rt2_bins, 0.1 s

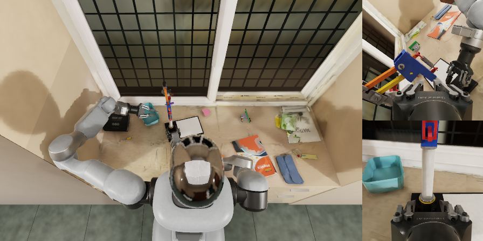R 539 121 38, 84 21 -49, 24 -97 0, 53. L 528 203 240, 15 -85 -50, -76 23 -61, 22. Camera -151 26 1309, 50 2 -86, 0 -100 -2

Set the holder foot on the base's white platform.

0 128 129 129 128 128 129 222 128 128 128 128 128 128 199
